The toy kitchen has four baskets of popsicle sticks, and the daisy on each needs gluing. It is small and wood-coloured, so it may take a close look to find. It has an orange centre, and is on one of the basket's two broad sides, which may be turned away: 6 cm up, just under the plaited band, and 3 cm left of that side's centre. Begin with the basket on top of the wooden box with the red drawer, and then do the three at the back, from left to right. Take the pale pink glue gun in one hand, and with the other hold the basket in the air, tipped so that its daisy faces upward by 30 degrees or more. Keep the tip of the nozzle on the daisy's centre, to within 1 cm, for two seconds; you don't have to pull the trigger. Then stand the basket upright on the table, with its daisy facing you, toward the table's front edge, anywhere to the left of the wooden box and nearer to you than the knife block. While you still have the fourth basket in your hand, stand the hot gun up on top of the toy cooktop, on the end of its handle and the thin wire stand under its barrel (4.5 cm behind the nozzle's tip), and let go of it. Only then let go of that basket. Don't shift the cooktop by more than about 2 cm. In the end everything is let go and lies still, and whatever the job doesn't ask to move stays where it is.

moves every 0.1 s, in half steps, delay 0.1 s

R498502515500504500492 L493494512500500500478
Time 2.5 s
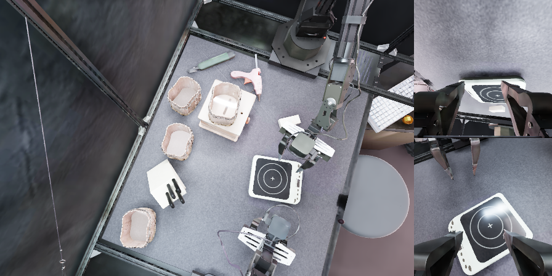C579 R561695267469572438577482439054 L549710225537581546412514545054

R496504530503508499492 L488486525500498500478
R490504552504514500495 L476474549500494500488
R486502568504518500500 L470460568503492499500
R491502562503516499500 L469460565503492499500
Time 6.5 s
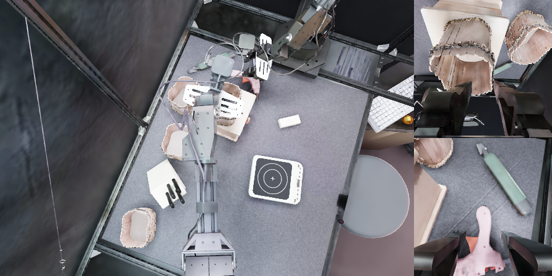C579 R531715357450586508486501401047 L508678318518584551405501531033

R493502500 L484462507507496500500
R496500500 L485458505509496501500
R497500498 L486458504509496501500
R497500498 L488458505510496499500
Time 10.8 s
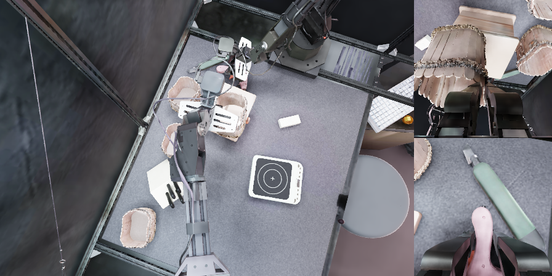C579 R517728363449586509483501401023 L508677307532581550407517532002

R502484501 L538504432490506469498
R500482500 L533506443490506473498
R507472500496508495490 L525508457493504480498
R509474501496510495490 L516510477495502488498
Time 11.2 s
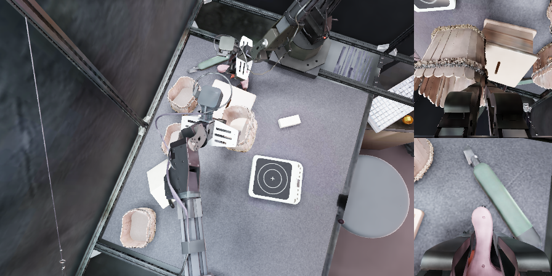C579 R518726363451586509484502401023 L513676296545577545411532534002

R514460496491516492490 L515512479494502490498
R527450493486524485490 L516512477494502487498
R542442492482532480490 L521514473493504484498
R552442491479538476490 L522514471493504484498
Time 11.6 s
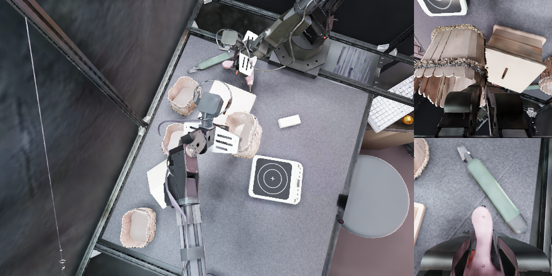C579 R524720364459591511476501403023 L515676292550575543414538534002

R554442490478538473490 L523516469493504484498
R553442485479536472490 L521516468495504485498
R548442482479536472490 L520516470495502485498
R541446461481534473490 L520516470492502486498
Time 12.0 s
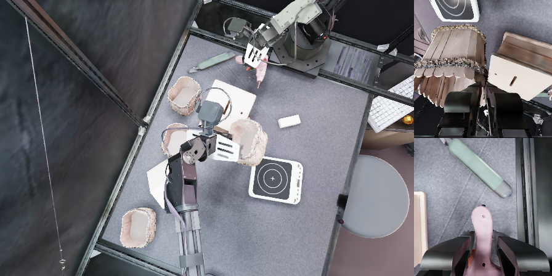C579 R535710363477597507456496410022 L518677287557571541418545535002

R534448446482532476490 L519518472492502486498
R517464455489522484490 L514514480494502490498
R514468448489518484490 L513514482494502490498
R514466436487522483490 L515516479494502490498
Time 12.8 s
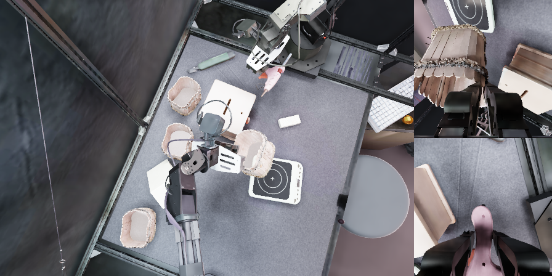C579 R545699346503600495430499429022 L523679279565566537424555535002

R515468435488520481490 L514516480494502490498
R515466430486524480490 L513516478494502490498
R514470436489520484490 L514518480495502493498
R516470433489518484490 L515516479496502491498
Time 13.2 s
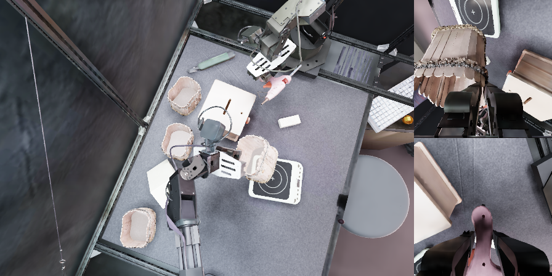C579 R549694336514598487420503439022 L524680276568564536426558535002

R517466427486522480490 L516518477494502490498
R514468436488520481490 L514516480494502490498
R515468435488520481490 L512516479493502491498
R517464427486524480490 L513518478494502490498
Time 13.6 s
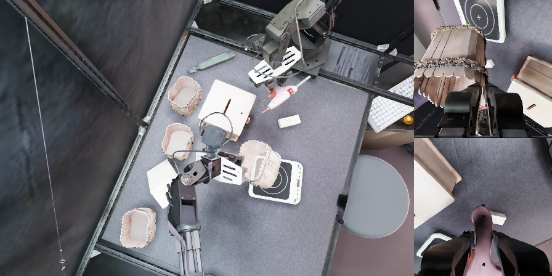C579 R553689326522595479414509450022 L526681272570562535429561535002

R515468435489520484490 L514516480493502491498
R517466431487520483490 L510514487495502493498
R518464425486522480490 L507512495496502495498
R516468433487520483490 L505512496496502495498
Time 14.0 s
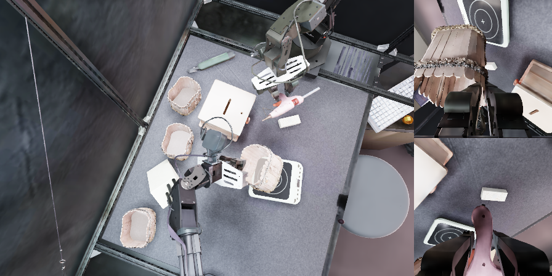C579 R557685315530590469410516461022 L527682270572560534431563535002

R517466431485520482490 L504512498495502497498
R518462425484524479490 L504512498495500497498
R516466433487520483490 L504512498495500497498
R517464431487520483490 L503512499
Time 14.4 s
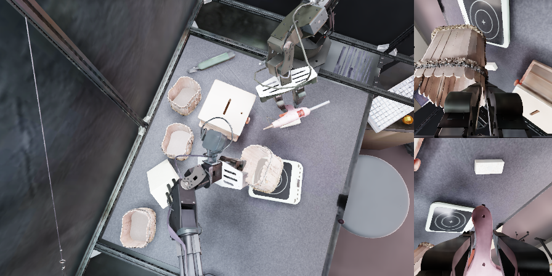C579 R560680305535584459407525471022 L527682270572560534431563535002

R519460423483524481490 L503510499
R516464433487522483490 L502510501
R518462429485522482490 L502508501
R519460423484524479490 L500504500
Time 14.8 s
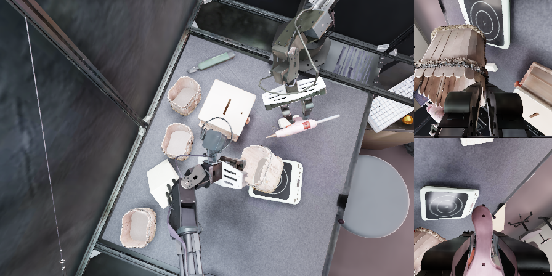C579 R564676294538577449407533482022 L528683270573560533432564534002

R516464433485520482490
R517462431485522482490
R518458425484526479490
R517460431485522482490
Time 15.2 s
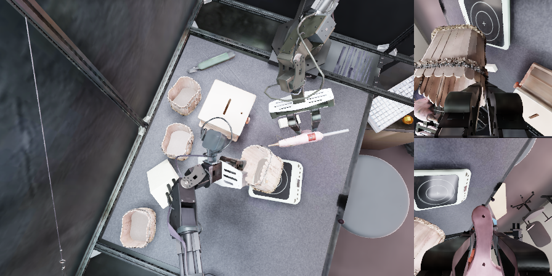C579 R568671284539569439410543491022 L528683270573560533432565534002

R520460430486520480490
R519458423485524478490
R519460432485522482490
R520458430485522482490
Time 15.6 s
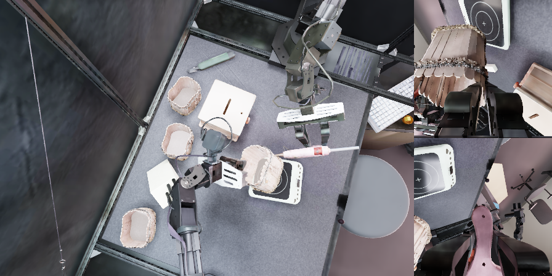C579 R571667273537560429415552500022 L528683270573560533432565534002

R521454424483526478490
R518456434486522480490
R521456433486522480490
R520452426484526477490
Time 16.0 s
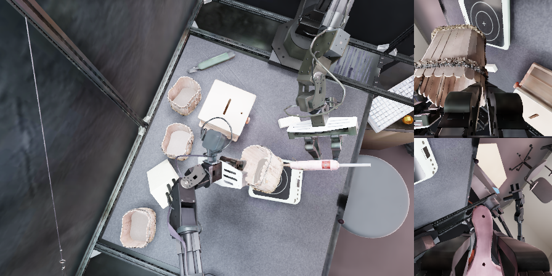C579 R575662263533551421422562507022 L528683270573560533432565534002

R520456435483522481490
R526460439484522479490
R530462437484526477490
R531466446485524478490
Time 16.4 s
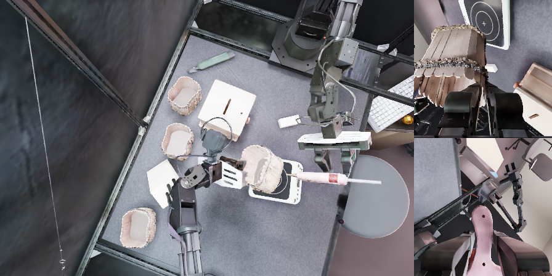C579 R579658253527541413430571512022 L528683270573560533432565534003

R528474463487518483490
R504490477492510490490
R486506485497506494490
R472522488
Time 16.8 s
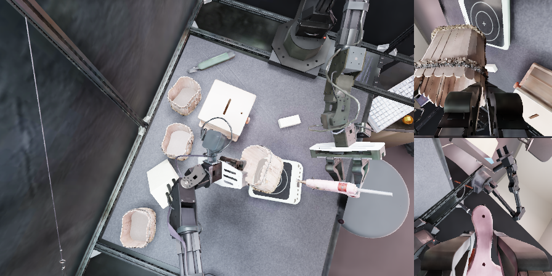C579 R583657247523534409437577513022 L528683270573560533432565534003

R466524491
R465520493
R472514493
R478512494
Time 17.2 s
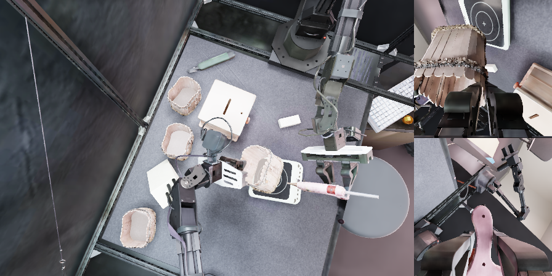C579 R579661246522534409437577513022 L528683270573560533432565534003

R484504495
R486502496
R486502496
R484506495
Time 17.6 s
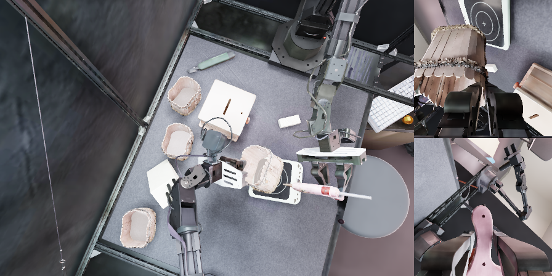C579 R577664245523534409438577513022 L528683270573560533432565534003

R480506495
R481502496
R486498496
R490496497
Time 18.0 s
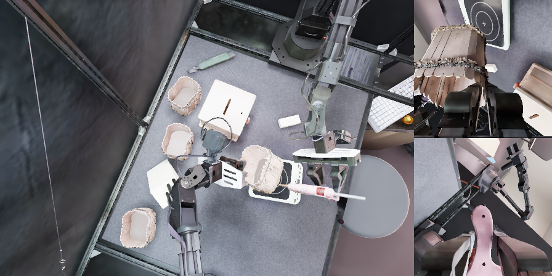C579 R575666245523534409438577514022 L528683270573560533432565534003

R492492498
R494494499
R492492498
R494492499
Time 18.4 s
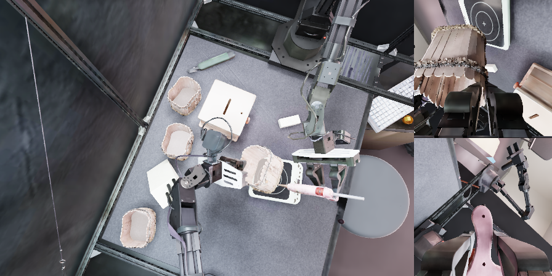C579 R575666245522534409438577514022 L528683270573560533432565534003

R496494500
R498494499
R501496498
R501496498
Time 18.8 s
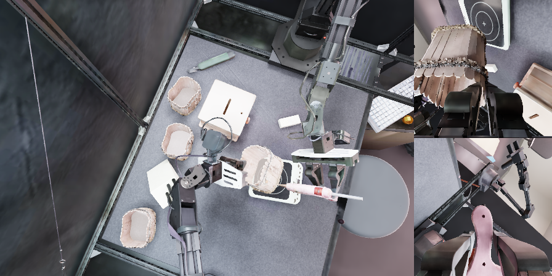C579 R574665245522534408439578514022 L528683270573560533432565534003

R501494498
R501496498
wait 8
R496502502
R492504502
R486506504
R478510506
R479512504
R483516506
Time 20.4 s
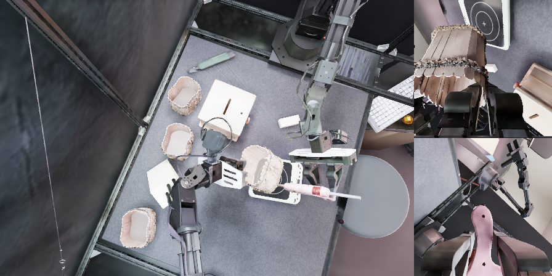C579 R572665245522533408438577513022 L528683270573560533432565534003

R485518505
R484520507
R487520506
R489520507
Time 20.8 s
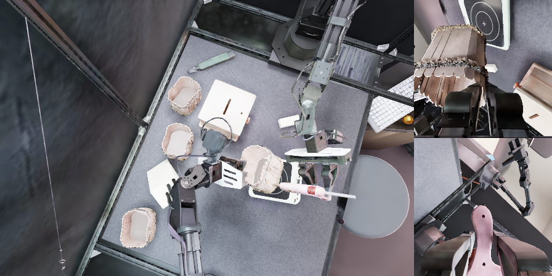C579 R570665245522532408438577512022 L528683270573560533432565534003

R489522507
R491520507
R494520506
R499518506
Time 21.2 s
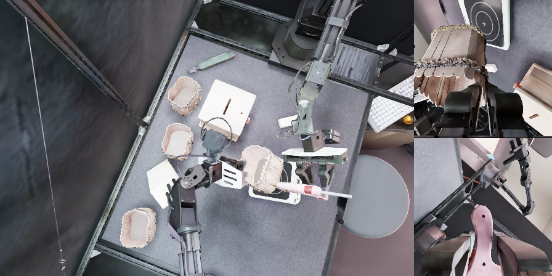C579 R568666246522532408438577512022 L528683270573560533432565534003

R499520506
R499520506
R499516506
R498514503
R501508503
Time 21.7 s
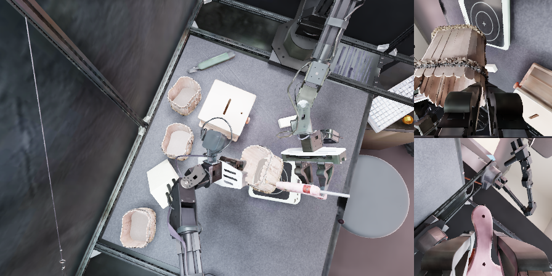C579 R568667246522533408438578513022 L528683270573560533432565534003

R499504502
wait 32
R509492501
R519482499
R538462499498500499490 L491498488501500505498
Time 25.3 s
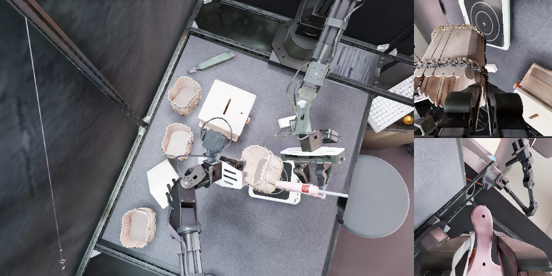C579 R568668246522534408439578514022 L528683270573560533432565534003

R558442499 L482496476504500509498
R566434499497498498490 L465488456508500518498
R559434498 L453480445512500523498
R546442497495500501490 L453480445512500523498
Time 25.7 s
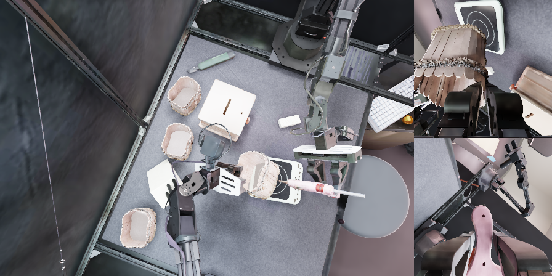C579 R577661247522534409441579516022 L523682263568565534427558536003

R533452496 L450488443511500525498
R528460496 L448494439512500528498
R524464495 L445498435513500529498
R518470497 L445508435512500528498
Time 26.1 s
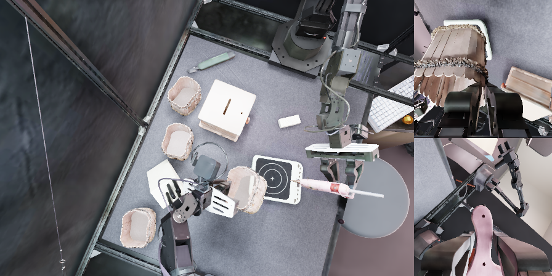C579 R581657247521534408440579516022 L515681254559571538420545539003

R514476496 L446516438512498528498
R509480496 L446524438509498528498
R508480498 L463518460506498517498
R508480498 L463520460506500517498
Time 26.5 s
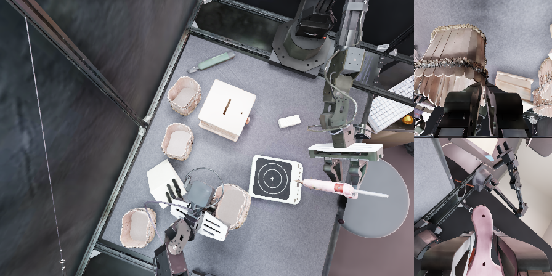C579 R582656247521534408440578515022 L506683243547577544414529541003

R508482498 L458526452508500521498
R506484497 L448530442508498526498
R504490498 L463524460506498517498
R503496499 L463528460503498515498
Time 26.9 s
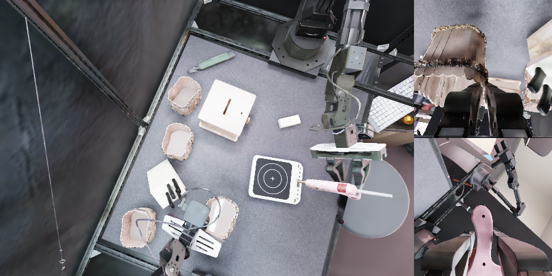C579 R583654246521533408440579514022 L499687235537580548411515543003

L457532454504498516498
L448538446505498519498
L461528463503498511498
L465532465501498505498
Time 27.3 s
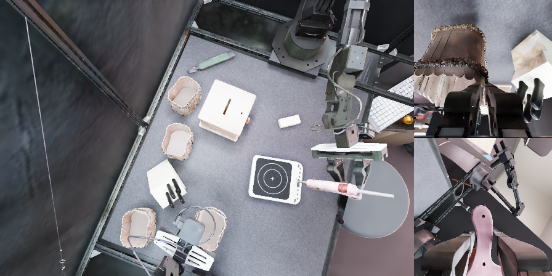C579 R583654246521533408440579514022 L492691227528581552410504543003

L460542461500500504498
L451550453
L468536467
L473540470498496496498
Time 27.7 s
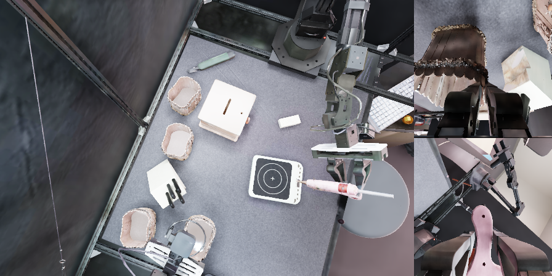C579 R583654246521533408440579514022 L483697220524581553409499542003

L475544471
L469546470496496495498
L471540474497496494498
L487526483
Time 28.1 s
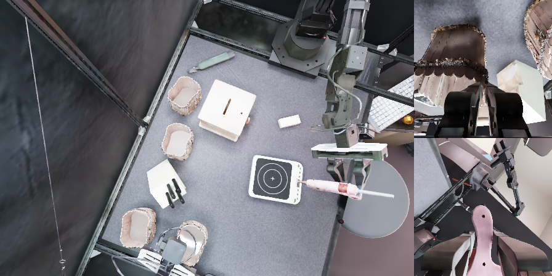C579 R583654246521533408440579514022 L478703216523581553410498543003

L493524489
L496528491
L497528489
L497526489
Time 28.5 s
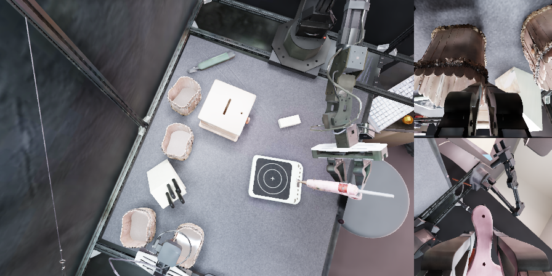C579 R583654246521533408440579514022 L476706214524581553410499543003

L498522492
L498522492
L500522496
L505524496
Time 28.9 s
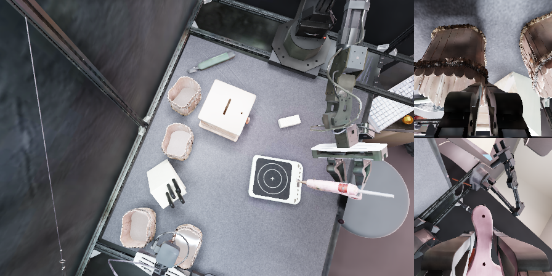C579 R583654246521532408440579514022 L475709213524581553409499542003

L506518497
L506514497
L504508498
L504508498
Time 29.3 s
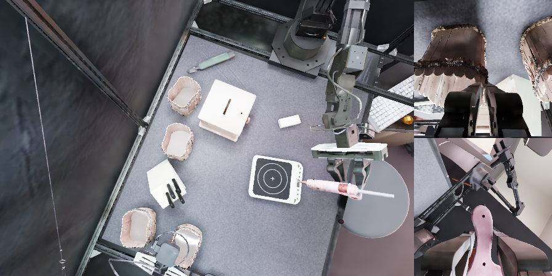C579 R583654246521532408440579514022 L474710213524581553409499542003

L505508496
L506508497
L505506499
L503504499
hold
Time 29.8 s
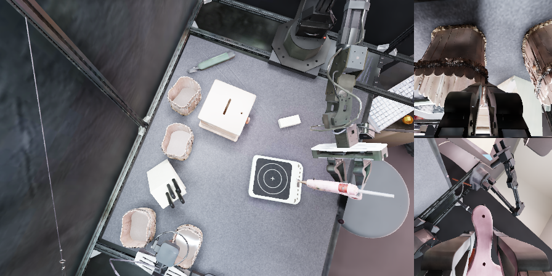C579 R583654246521532408440579514022 L475711212525581553409500542003

hold
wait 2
L500498500500500500519
L500498500500500500519
L500500500500500500514
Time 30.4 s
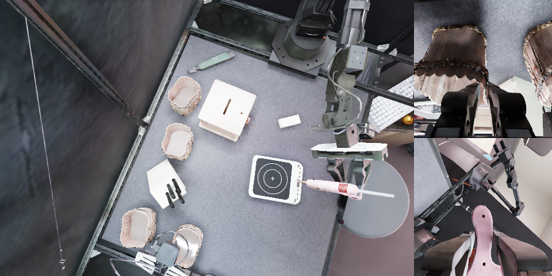C579 R583654246521532408440579514022 L475711212525581553409501542019

hold
hold
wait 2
L500488500
L500474500
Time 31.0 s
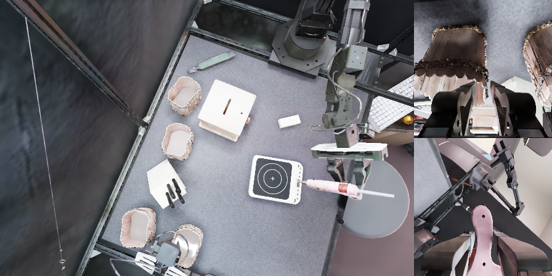C579 R583654246521532408440579514022 L475711212525581553409501542021

L489448503499500502500
L478430506497498505500
L454434510491494507500
L434446514486492508500
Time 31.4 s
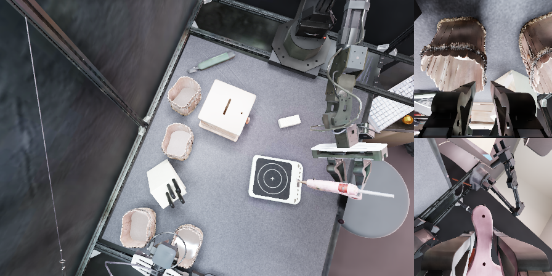C579 R583654246521532408440579514022 L472702212524583551408502539021

L438462515487494506500
L436476518484492507500
L427482522482488508500
L422482526481488509500
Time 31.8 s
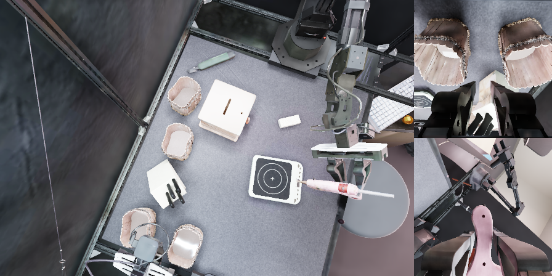C579 R583654246521532408440579514022 L463698214519587544406504533021

L418488529478486510511
L417492530475486511511
L430494529480488511506
L439496525482490510500
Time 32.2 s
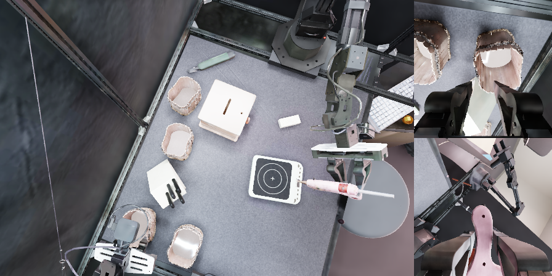C579 R583654246521532408440579514022 L450698218513594532403506522031

L446498522485492510500
L451500520488492509500
L459498518490494508500
L465494517493496508500
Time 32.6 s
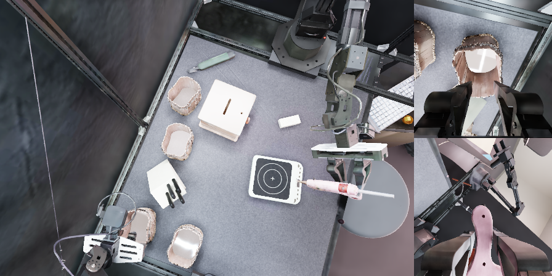C579 R583654246521532408440579514022 L442700220508597523401505515032

L476492514496498507500
L479492513497498505500
L480492511499498506500
L477492512499498506500
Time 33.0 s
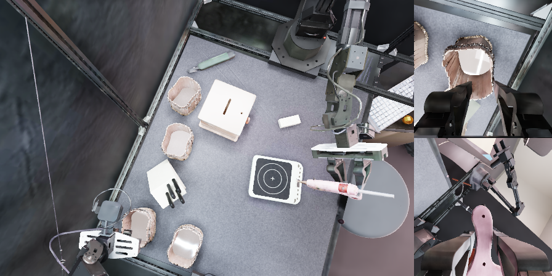C579 R583654246521532408440579514022 L439701221507598519401505512032

L477492512498498508500
L476492514498498508500
L481490512499500506500
L486488513
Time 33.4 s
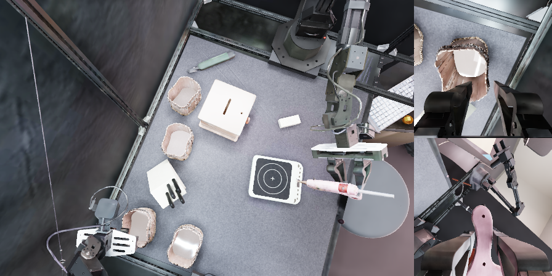C579 R583654246521532408440579514022 L436702221506598517401504510032

L492486509
L494486510501502505500
L491486511501502505500
L492484509503502506500
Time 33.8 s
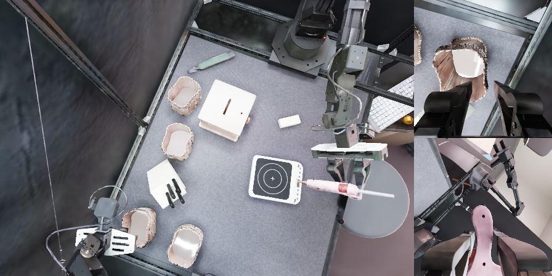C579 R583654246521532408440579514022 L436702222505599516401504510032

L495488509
L497490505
L498492503
L496492502
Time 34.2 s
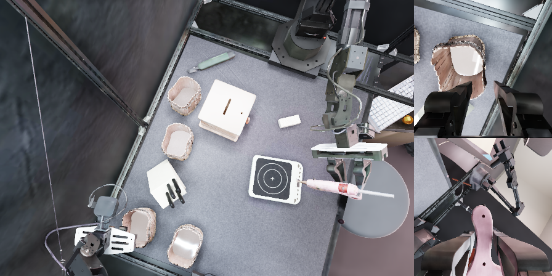C579 R583654246521532408440579514022 L435702223504599516401502511032

L497494501
hold
hold
hold
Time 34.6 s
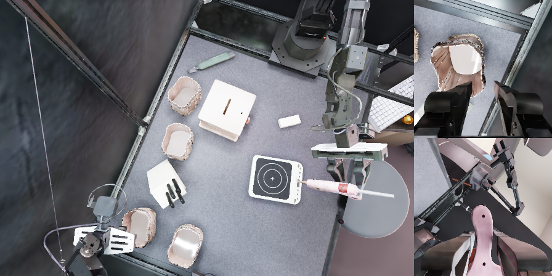C579 R583654246521532408440579514022 L435701223503598517401501511032

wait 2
L501528498
L500556496
L505572491
L509574489
L508550491
